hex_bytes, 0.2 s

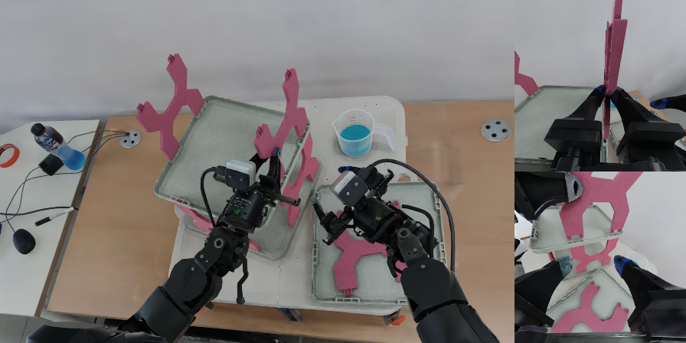R -49 761 379, -62 27 73, 74 -11 67, 66. L -135 694 427, 42 0 91, 91 -1 -42, 8. Camera 993, -20 86 48, 97 23 0

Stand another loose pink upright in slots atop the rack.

8008008008008008004B37EF7F27EA80C816800FFF
